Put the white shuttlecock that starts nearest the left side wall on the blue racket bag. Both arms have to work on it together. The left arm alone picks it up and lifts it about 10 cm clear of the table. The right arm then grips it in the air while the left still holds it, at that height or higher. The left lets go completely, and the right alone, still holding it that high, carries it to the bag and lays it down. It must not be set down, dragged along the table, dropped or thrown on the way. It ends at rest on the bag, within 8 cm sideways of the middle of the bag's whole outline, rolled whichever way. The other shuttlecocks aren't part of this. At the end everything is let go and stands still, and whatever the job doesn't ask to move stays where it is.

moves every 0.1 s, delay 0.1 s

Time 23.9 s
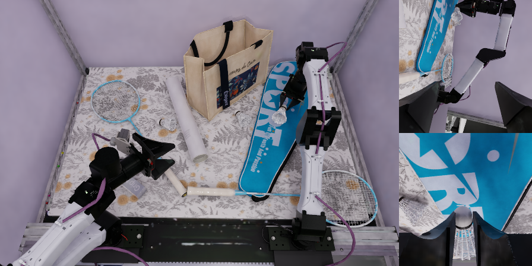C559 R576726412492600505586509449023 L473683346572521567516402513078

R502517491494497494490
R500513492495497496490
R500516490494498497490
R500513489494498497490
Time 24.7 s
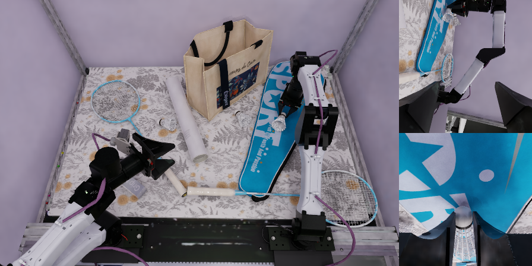C559 R577735412497600502587503450023 L473683346572521567516402513078

R499502490496498498490
R499501490495498498490
R499501490495498498490
R499500490495498498490
R499500490495498498490
R499500491496498498490
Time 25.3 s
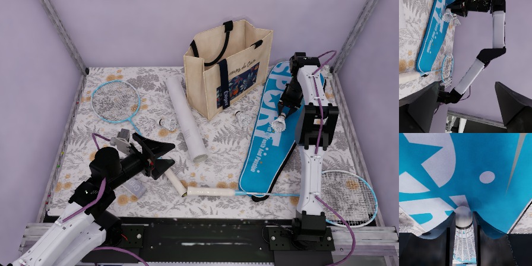C559 R577735412498600502587503451023 L473683346572521567516402513078

R499500492496499499490
R500501492496499499490
R500501493497500500490
R500501495
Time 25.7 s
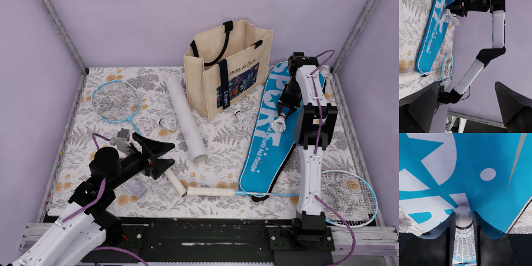C559 R576735410500600500588500452023 L473683346572521567516402513078

R500501497
R500501498
R500501498
hold
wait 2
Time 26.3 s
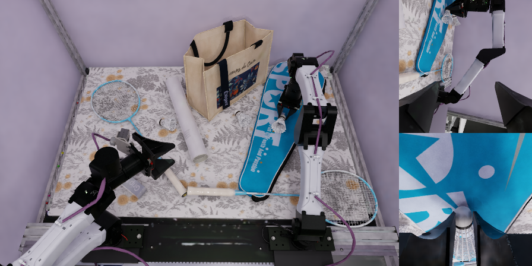C559 R576736409500600498588500452023 L473683346572521567516402513078

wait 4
R499499501
R500499501
R500498502
R500498503
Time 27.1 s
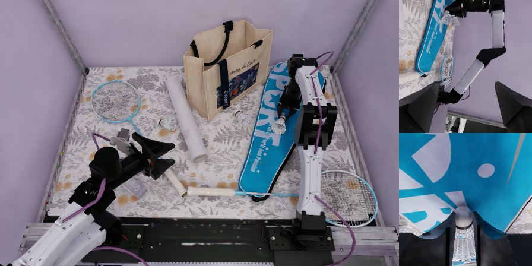C559 R576736409499600497588499452023 L473683346572521567516402513078

R500498503
R500498503
R500498503501500500533
R500498503501500500533
R500498502501500500528
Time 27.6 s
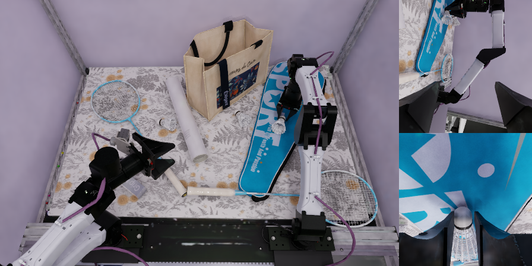C559 R576736409499600498588500452053 L473683346572521567516402513078

R500499502
hold
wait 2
R500493500
R500485500
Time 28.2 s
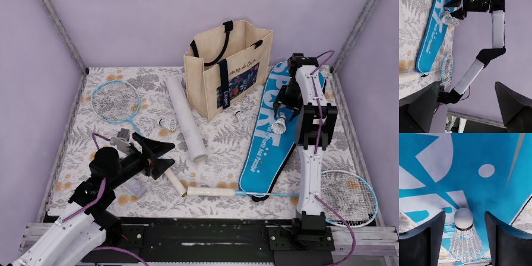C559 R576734410499600500588500452055 L473683346572521567516402513078

R500468500503500498500
R500459495505500496500
R499456488508500493500
R498445486513500490500
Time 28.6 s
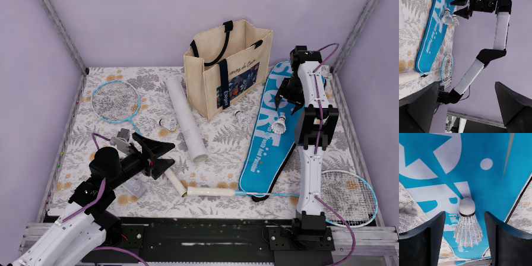C559 R577727410501600503588501452055 L473683346572521567516402513078

R497440493518500489500
R498443506523500489500
R501468510517501492500
R503492507508502495500
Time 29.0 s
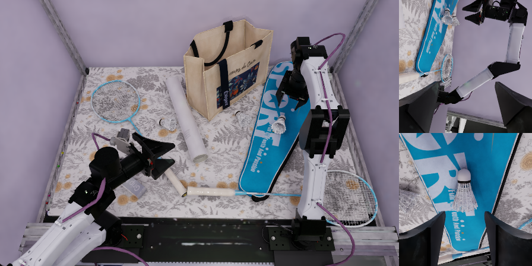C559 R575707407509597521589502454055 L473683346572521567516402513078

R504506507502502497500
R503508505501502497500
R503508504500502498500
R503508504
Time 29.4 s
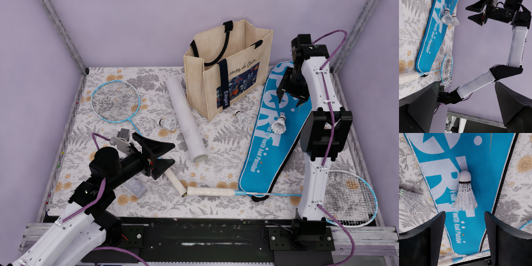C559 R575707408511597523588501453055 L473683346572521567516402513078

R502508503
R501507502
R500507500
R500506500
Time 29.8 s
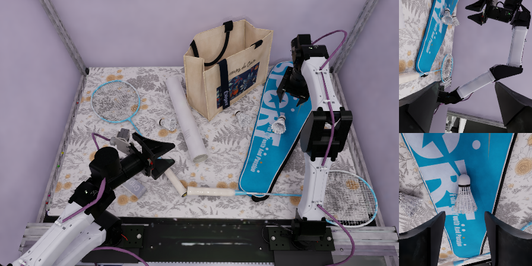C559 R576708408512597523588501452055 L473683346572521567516402513078

R499505499
R499503500
hold
hold
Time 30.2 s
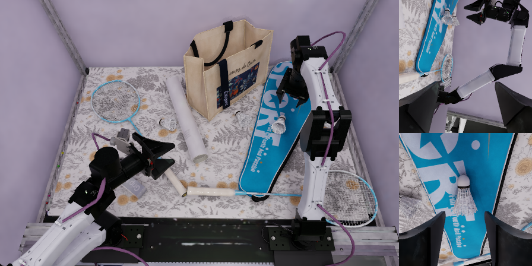C559 R576709408512597522588500452055 L473683346572521567516402513078

hold
hold
hold
hold
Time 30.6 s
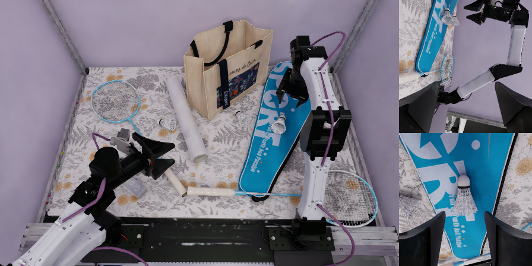C559 R576709408512597522588500452055 L473683346572521567516402513078

hold
hold
hold
hold
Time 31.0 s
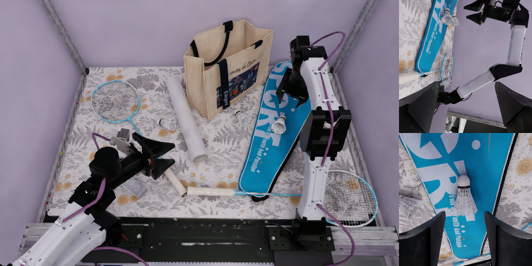C559 R576709408512597522588500452055 L473683346572521567516402513078

hold
hold
hold
hold
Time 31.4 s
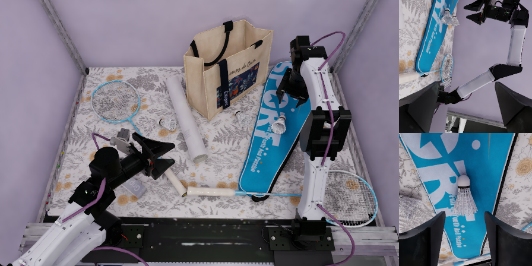C559 R576709408512597522588500452055 L473683346572521567516402513078

done
